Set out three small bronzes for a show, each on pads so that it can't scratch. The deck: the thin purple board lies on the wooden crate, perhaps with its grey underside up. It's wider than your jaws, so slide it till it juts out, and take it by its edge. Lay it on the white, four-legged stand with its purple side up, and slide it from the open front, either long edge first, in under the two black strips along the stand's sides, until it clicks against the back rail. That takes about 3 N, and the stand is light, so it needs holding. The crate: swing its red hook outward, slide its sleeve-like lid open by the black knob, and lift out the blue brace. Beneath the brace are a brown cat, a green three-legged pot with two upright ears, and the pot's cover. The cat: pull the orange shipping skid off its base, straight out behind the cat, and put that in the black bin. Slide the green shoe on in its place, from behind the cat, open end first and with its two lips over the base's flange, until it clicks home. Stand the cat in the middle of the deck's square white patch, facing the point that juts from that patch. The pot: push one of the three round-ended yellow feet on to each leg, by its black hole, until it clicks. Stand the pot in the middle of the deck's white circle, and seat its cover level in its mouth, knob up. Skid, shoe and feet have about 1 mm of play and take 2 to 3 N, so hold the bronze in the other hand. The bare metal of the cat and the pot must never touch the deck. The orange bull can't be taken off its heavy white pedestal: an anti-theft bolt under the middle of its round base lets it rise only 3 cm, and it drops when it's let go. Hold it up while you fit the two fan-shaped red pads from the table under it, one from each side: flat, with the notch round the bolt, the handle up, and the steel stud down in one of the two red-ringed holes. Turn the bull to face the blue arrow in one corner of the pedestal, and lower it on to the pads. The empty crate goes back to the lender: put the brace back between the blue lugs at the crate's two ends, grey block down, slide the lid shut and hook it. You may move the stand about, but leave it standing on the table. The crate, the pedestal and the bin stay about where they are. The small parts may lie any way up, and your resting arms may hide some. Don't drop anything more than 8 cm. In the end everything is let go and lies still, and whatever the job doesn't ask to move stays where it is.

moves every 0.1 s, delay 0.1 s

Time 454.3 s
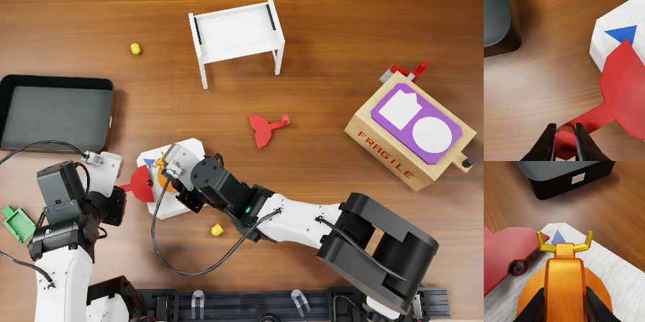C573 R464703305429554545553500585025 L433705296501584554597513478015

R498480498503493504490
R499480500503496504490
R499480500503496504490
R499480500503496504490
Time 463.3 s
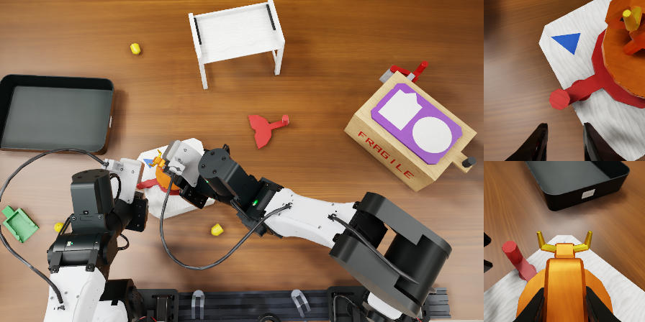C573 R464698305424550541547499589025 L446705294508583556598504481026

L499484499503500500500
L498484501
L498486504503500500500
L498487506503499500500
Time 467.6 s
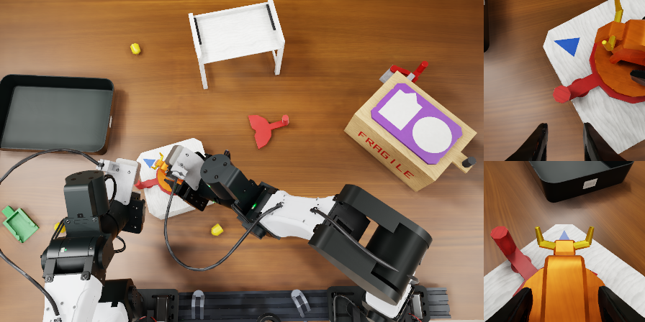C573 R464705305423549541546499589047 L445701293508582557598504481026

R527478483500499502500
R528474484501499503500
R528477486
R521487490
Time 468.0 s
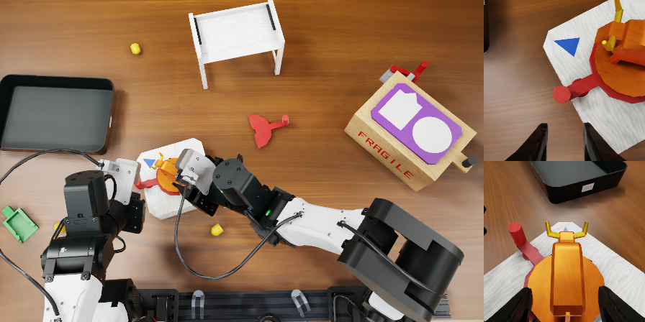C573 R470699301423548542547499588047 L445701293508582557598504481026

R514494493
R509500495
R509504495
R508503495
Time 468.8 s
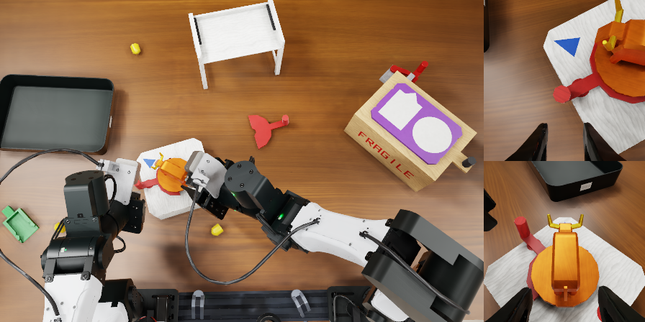C573 R474696300422548541546499589047 L445701293508582557598504481026

hold
hold
hold
hold
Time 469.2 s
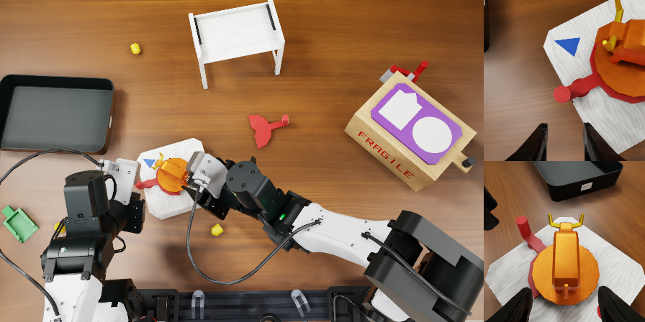C573 R474696299422548541546499589047 L445701293508582557598504481026

R508498502501504499500
R517497504501507498500
R530495507502510497500
R539494510503512496500
R534496511503511496500
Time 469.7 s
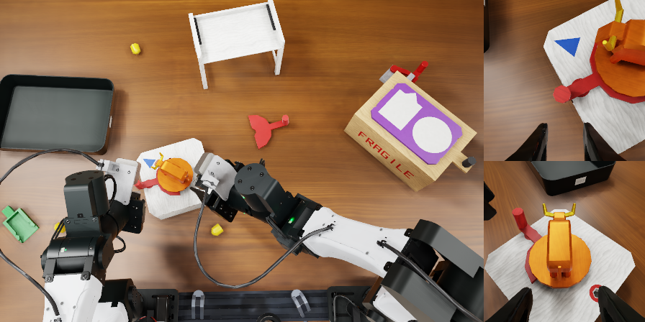C573 R480695299425550543549499587047 L445701293508582557598504481026

R534498512503509497500
R538503514502508497500
R541505513501507496500
R538506514501505497500
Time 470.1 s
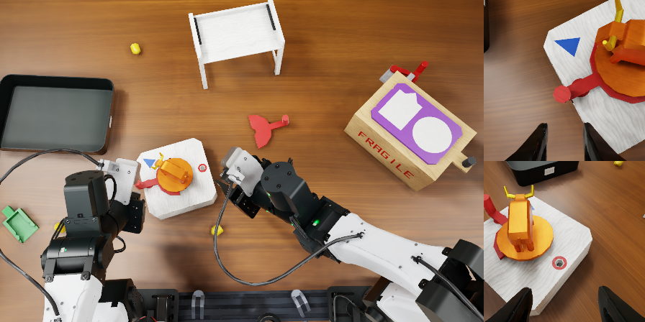C573 R493695302432551552558495581047 L445701293508582557598504481026

R536506515502503497500
R536509515501502497500
R524507509
R521510509500499498500
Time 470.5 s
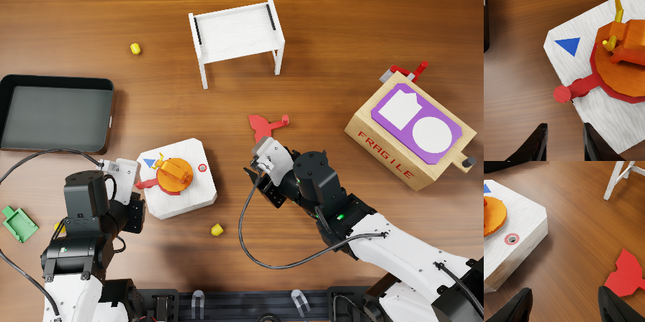C573 R507696309437552558565493576047 L445701293508582557598504481026

R524514511499500498500
R530518514499501497500
R522516511499499497500
R521512514500499498500
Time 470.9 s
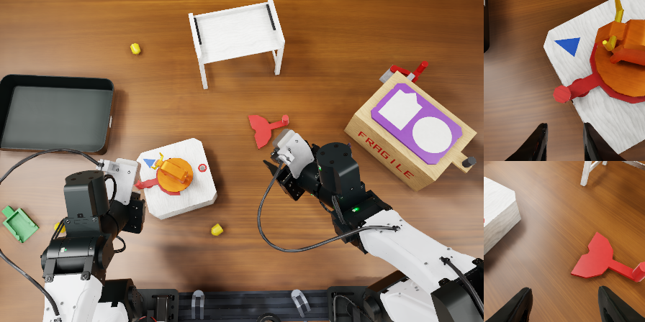C573 R517700313441554560567492573047 L445701293508582557598504481026

R524507519502499499500
R528505524503500499500
R519502519503498499500
R518503520503497499500
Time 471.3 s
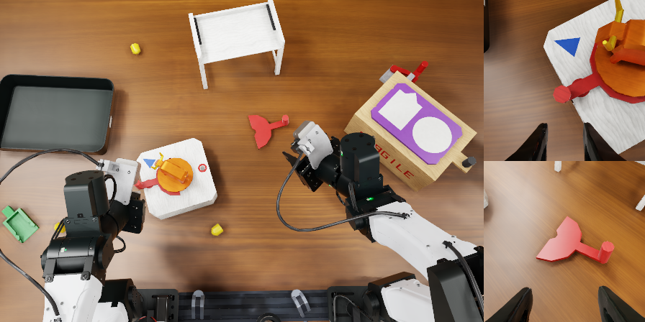C573 R528703319444555562570491571047 L445701293508582557598504481026

R519502523503498500500
R520503525503499500500
R509499518504498500500
R503500518504497500500
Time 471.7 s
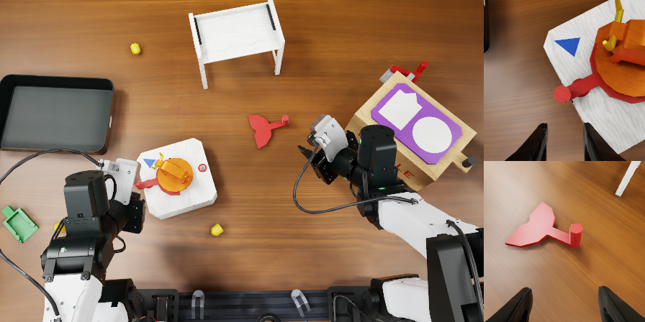C573 R536706323446556563571491569047 L445701293508582557598504481026

R502501520503497500500
R502502519
R496502514
R492502511502499500500
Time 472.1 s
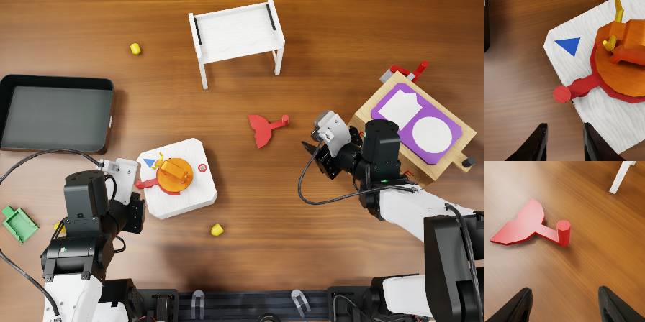C573 R538708326446556563571490570047 L445701293508582557598504481026

R490505509
R491506509499500500500
R490507508
R491504511500501501500
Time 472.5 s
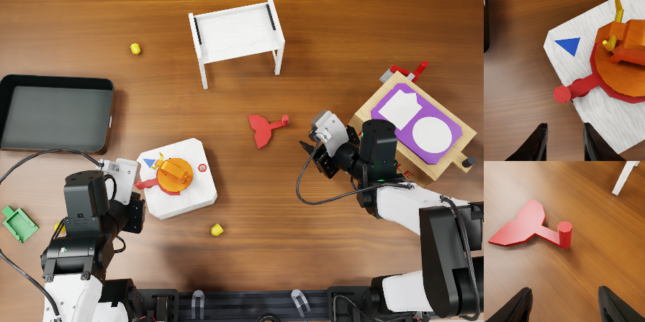C573 R537710327445556562570490571047 L445701293508582557598504481026

R492500515
R493499514502501501500
R494498513
R495499511
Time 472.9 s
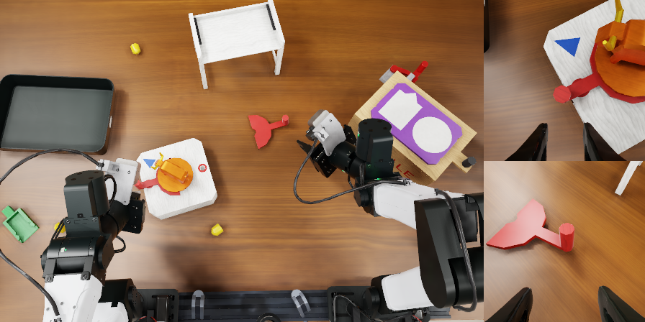C573 R536711328445555562570490571047 L445701293508582557598504481026

R495499510
R495498510
R495498510
R497499507
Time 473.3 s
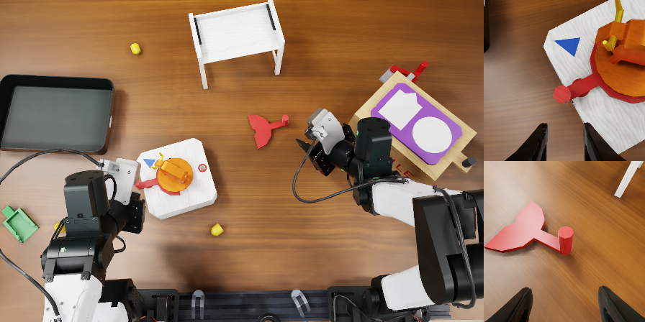C573 R535711329444555563570489571047 L445701293508582557598504481026

R498500504
R499500502
hold
hold
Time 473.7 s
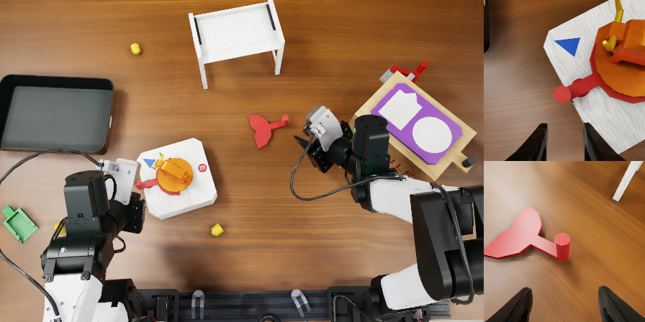C573 R534710330445554563570489570047 L445701293508582557598504481026

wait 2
R496502502
R493504505
R489508509
R487510512
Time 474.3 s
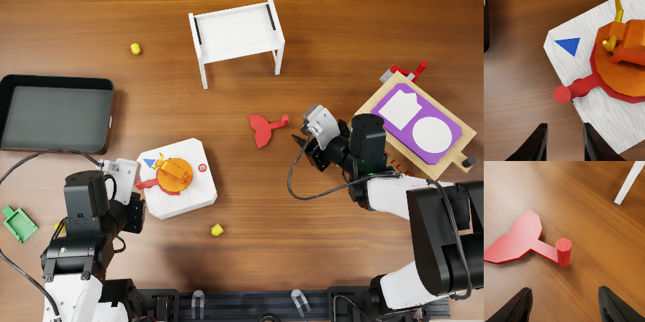C573 R532711332444554563570489571047 L445701293508582557598504481026

R486511513499500501500
R487512514
R489511512
R491511510
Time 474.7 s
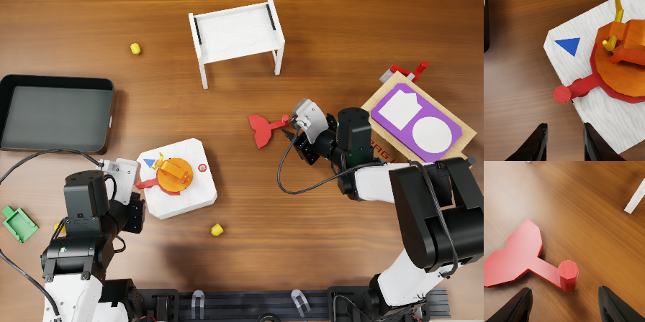C573 R527714336443553563569490572047 L445701293508582557598504481026

R493509508
R494508508
R495506506
R497505504
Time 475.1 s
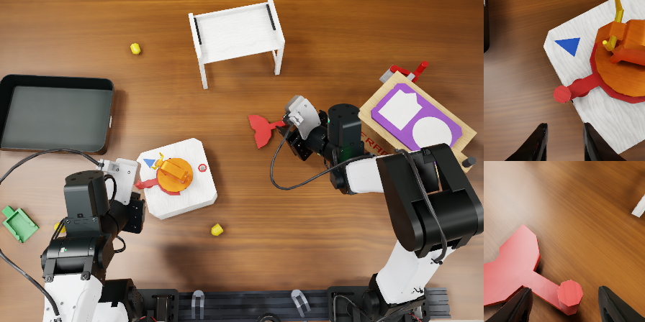C573 R524717339443554562569490572047 L445701293508582557598504481026

R500503501
R502502500
R502501500
R502501500
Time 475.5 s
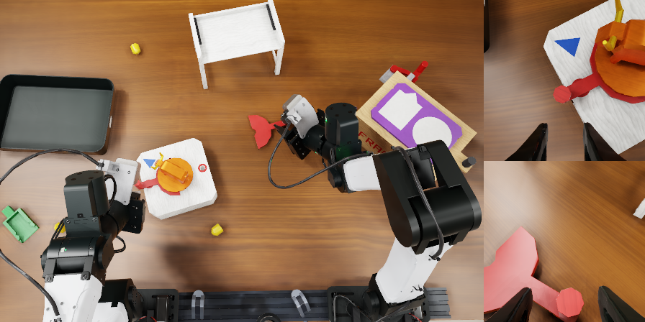C573 R524718340443554563569490571047 L445701293508582557598504481026

R502501500
R502501500
R502502500500500500460
R502501500500500500460
R502501500500500500481
R502501499500500500492
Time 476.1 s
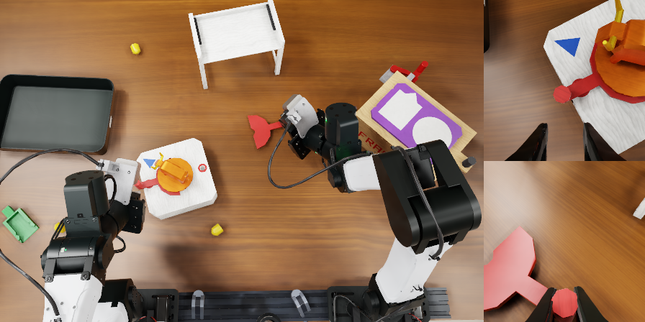C573 R524718340443553563569490571015 L445701293508582557598504481026

R501501499500499500492
R500502499500499500492
R500488500502500500490
R500476501503500500490
R500474500501500500490
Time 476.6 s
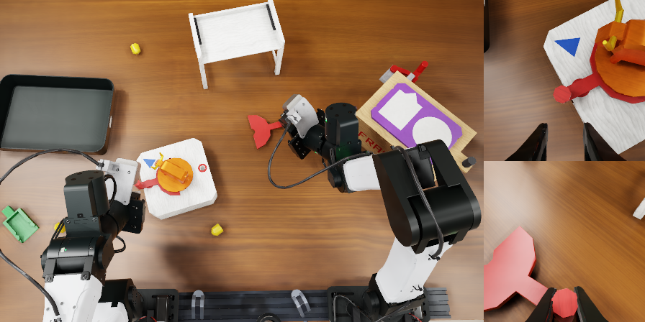C573 R524718340443554562569490571015 L445701293508582557598504481026

R500472501501500500490
R500477503
R499481504504500501490
R500485503504500501490
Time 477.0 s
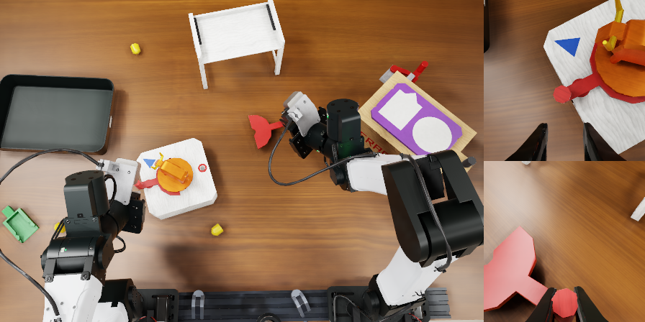C573 R524714339444556561569491572015 L445701293508582557598504481026

R500486503503500501490
R500486503503500501490
R500486503503500501490
R500488502
R500493502
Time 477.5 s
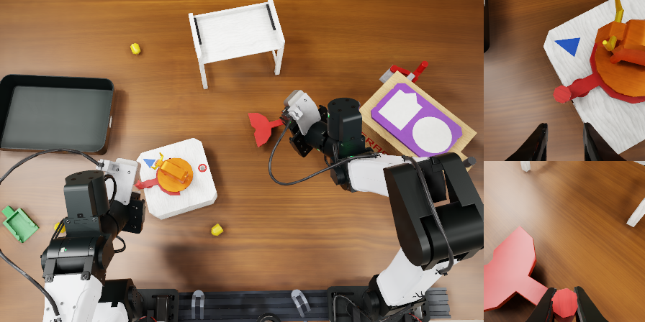C573 R524712340443554562569490571015 L445701293508582557598504481026

R500497501
hold
hold
hold
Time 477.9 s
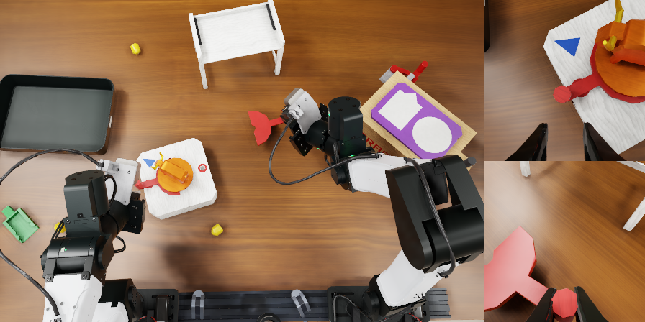C573 R524711340443554563569490571015 L445701293508582557598504481026

hold
R498504493498500499490 L496502500496497500536
R495508486496500499490 L492504500493494499536
R490506482497500499490 L489497503491490498517
R487505480497501499490 L487491505490487496500
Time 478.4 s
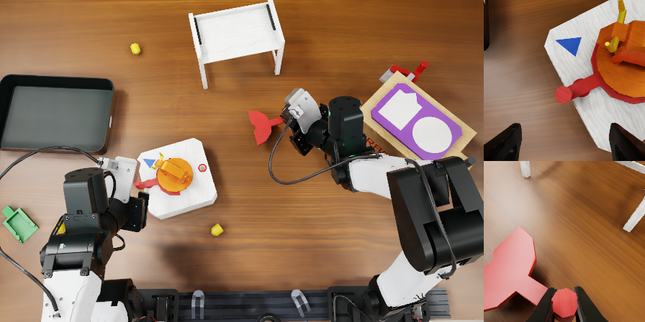C573 R524710340443554563569490571015 L445701293507584554598503483061

R480504475496500498490 L486483509489484495500
R477502473497501498490 L485480511488481494500
R475500471497502498490 L486481512488480493500
R475501470496503498490 L486483511487479493500
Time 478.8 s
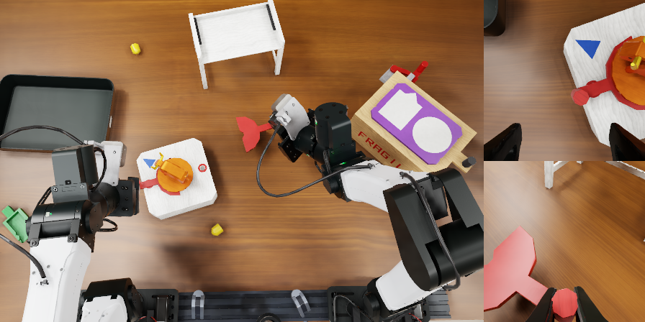C573 R516707334442553561567490573015 L441696295504591542600497497061

R475501471496503498490 L488484510488479492500
R475501472497504498490 L490485510488479493500
R475504471498504498490 L499487510487480491500
R477506470498504498490 L506489511487482490500
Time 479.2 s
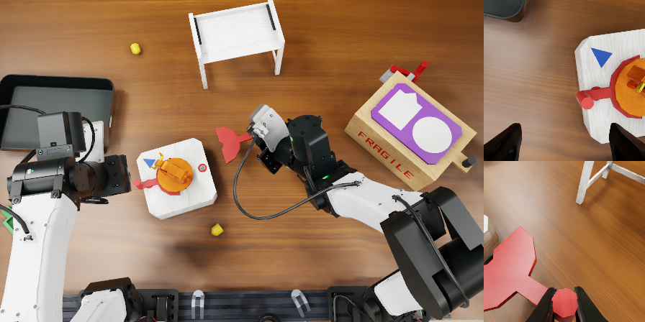C573 R504702326440553560566489574015 L438690299504596528598491518061

R480510471497504497490 L509492510487481490500
R483513472498504497490 L510495509486480491500
R493514481498504497490 L514497508486480491500
R502514489498504497490 L516499508486480490500
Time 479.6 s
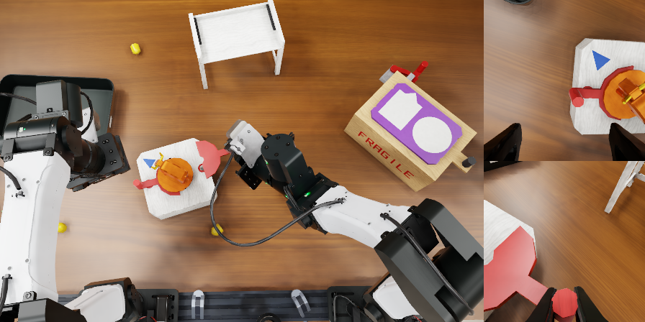C573 R495701318440553560565489575015 L439687302507599514592488538061

R507512495499504498490 L519502507486479490500
R506512494499503498490 L522504506486479490500
R505512493498502498490 L526506505485479490500
R504511493498501498490 L528508504485479490500
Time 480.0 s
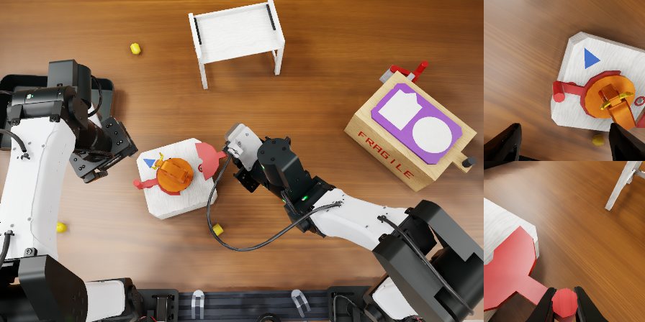C573 R495702318442554561567488573015 L443687304512599502582489556061

R502509494 L531510503484479490500
R501506496 L533511502484478490500
R500504498 L525508501488484493500
R501503500 L523507500489485493500
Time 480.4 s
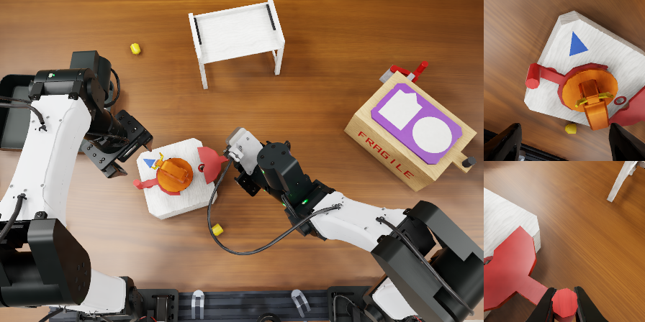C573 R496704316443555561567488573015 L450690306520598490569493572061

R500502500 L522507499489487494500
R500502500 L523508499489488494500
R500502500 L521508498490489494500
R500502500 L518505499492490494500
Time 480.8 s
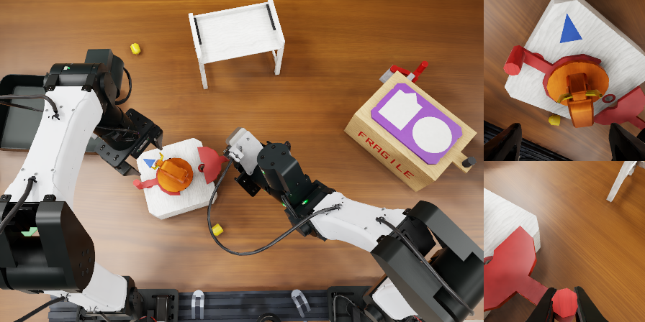C573 R496704316443555561567488573015 L455692306525596485560497580061

L517503500494490494500
R500502500 L517502501494491494500
L517502501494491494500
R500502500 L516502502495491494500
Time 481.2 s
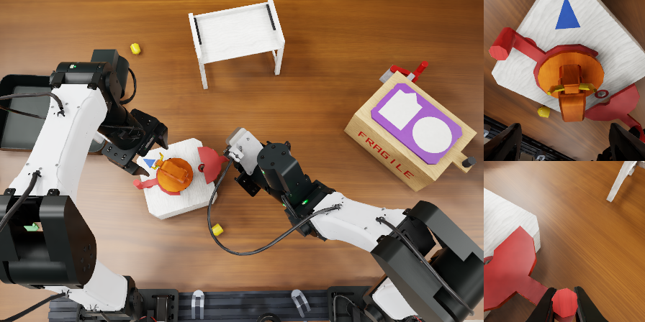C573 R496704316443555561567488573015 L459692307530594483552499585061

L514502501496493495500
L511502500496496496500
L509503499497498497500
L508503500497499497500
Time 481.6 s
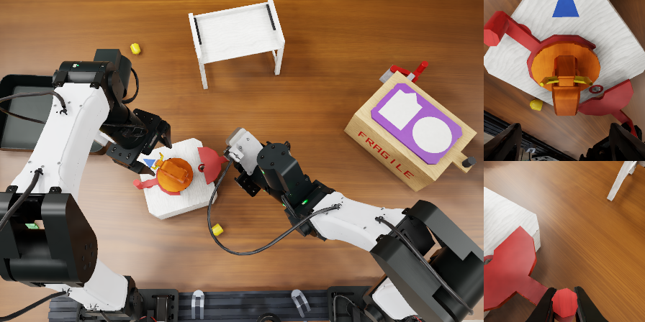C573 R496704316443555561567488573015 L461692307533593483547500588061

L507503499497499498500
L507503499498499498500
L505502499
L503501499
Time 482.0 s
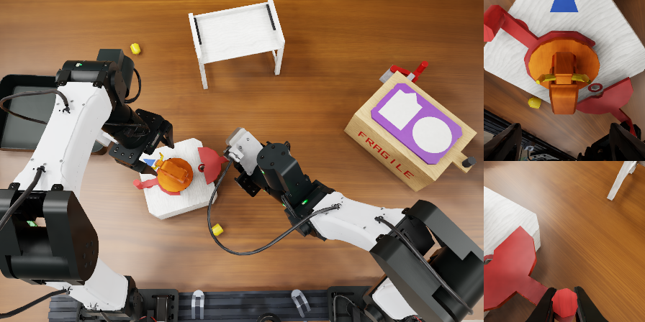C573 R496705316443555561567488573015 L462692307534592482547500588061

L502502499
L501502499
L500502499
hold
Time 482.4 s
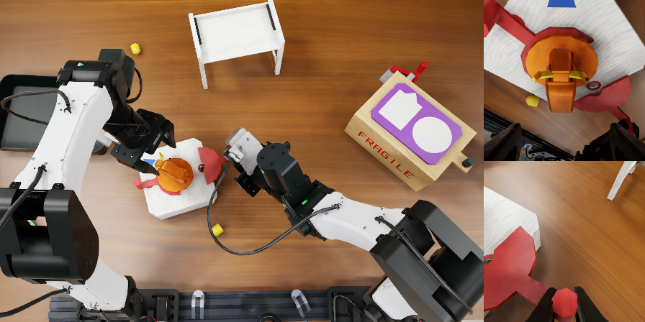C573 R496705316444555561567488573015 L463692307535592482546500589061

hold
hold
hold
L499501498
L499501498
L499501498
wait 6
L502505497499500500500
L504510493498501500500
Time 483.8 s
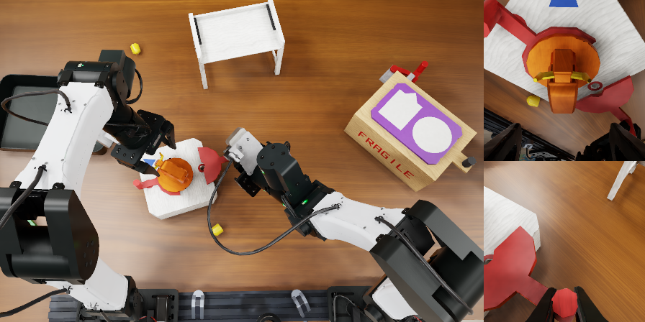C573 R496705316444555561567488573015 L463693306535592481546501589061

L507515491
L509517492
L510518492498500500500
L510518492
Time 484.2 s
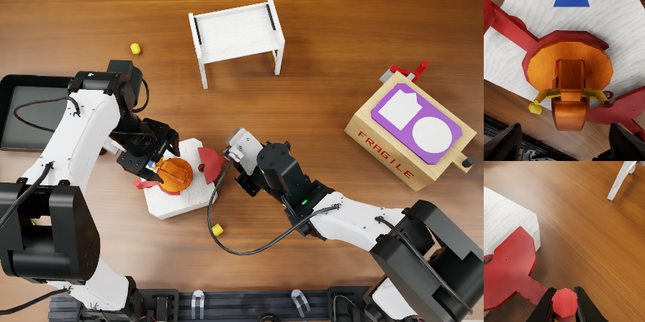C573 R496705316444555561567488573015 L464699304534592479548502588061

L510515494
L509513495
L508510496
L507509496
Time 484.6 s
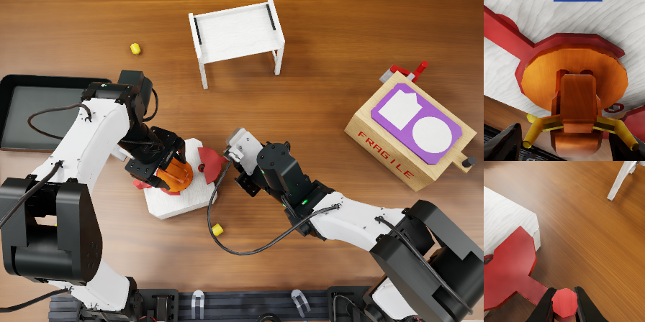C573 R496705316444555561567488573015 L466704302534592479548503588061

L506507497
L506505498500499499500
L504500502
L502496505501499499500
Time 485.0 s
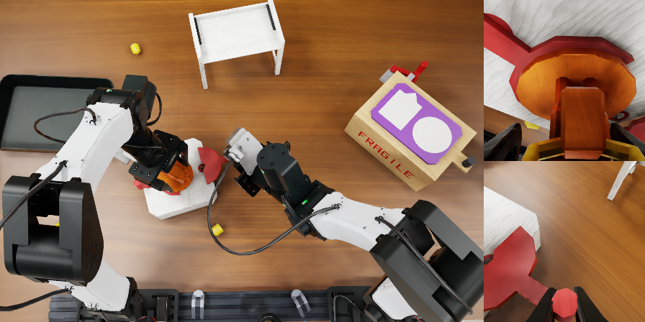C573 R496705316444555561567488573015 L467707302534592479548502588061

L502495506
L502495507
L502496507
L502496507
L502495507502499499460
L502495506502499499460
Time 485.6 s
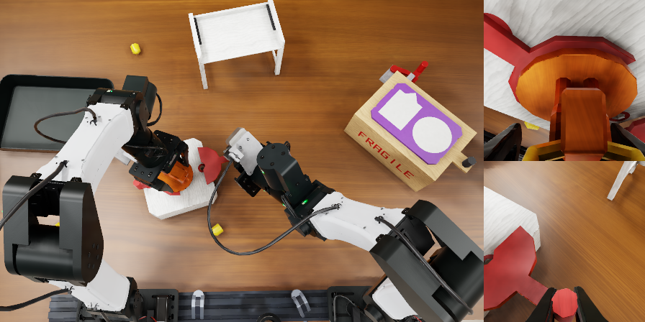C573 R496705316444555561567488573015 L467707302534592479548502588051

L502496505502499499472
L500498501500499500488
L500498501500499500489
L500498501500499500489
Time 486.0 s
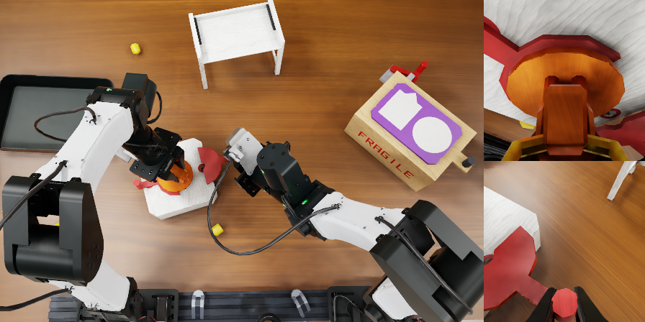C573 R496705316443555561567488573015 L468706303535592481547500588025

L500492503
L501485504501500500490
L501483502
L500484500501500500490
L500488500
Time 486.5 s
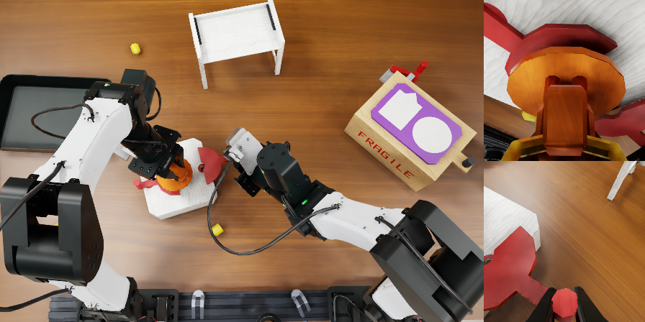C573 R496705316443555561567488573015 L468703303535591480547502588025

L500491500
L500493500
L500493500
L500493500
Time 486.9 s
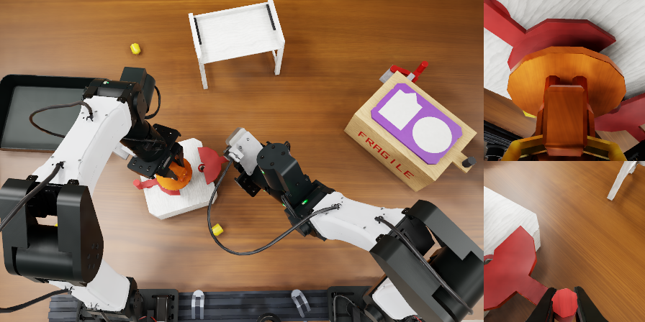C573 R496705316443555561567488573015 L468702303535591479547502588025

L500494500
L500496500
L500497500
hold
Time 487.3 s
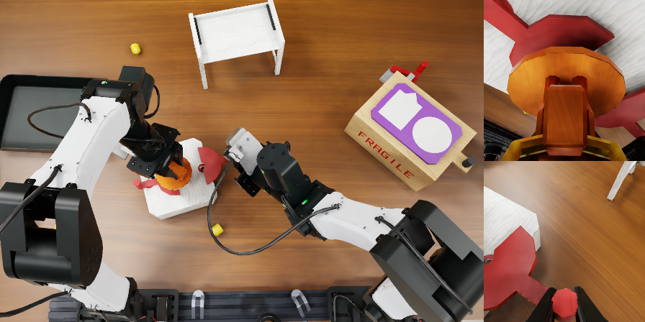C573 R496705316443555561567488573015 L468701303535592480546502589025

hold
hold
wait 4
R496502502500500499490 L500501500500500500490
R491503503500499498490
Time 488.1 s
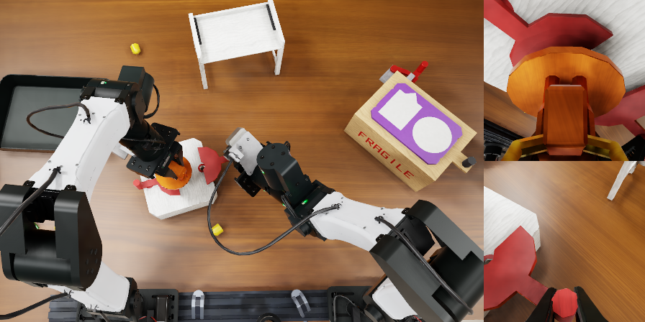C573 R496705316444556561567488573015 L468700303535592481546501589025

R487501501501498498490
R484499497502497498490
R483499495502498498490
R482500495
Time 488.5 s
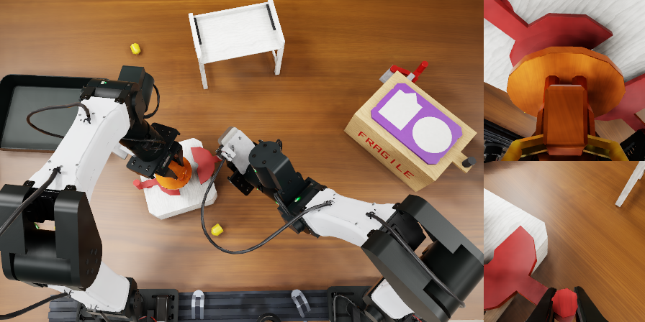C573 R491705316442555560565488575015 L468700303535592481546501589025

R483500495501500500490
R483500496500501503490
R488507492497501505490
R491511490496500506490
